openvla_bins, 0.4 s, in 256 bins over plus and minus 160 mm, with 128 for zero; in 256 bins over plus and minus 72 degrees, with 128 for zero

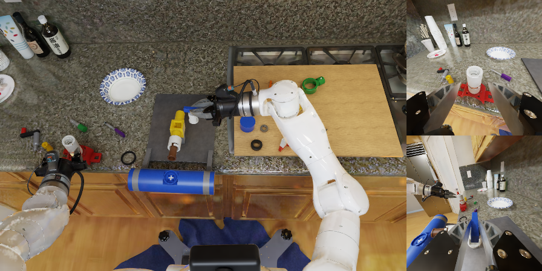R -32 -85 1010, -94 6 33, 17 -77 62, 11. L -448 48 1029, -18 -51 84, 98 -15 13, 59. Camera 1031, -7 -48 -87

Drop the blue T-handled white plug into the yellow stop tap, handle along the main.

101 129 133 126 125 123 0 128 128 128 128 128 128 176
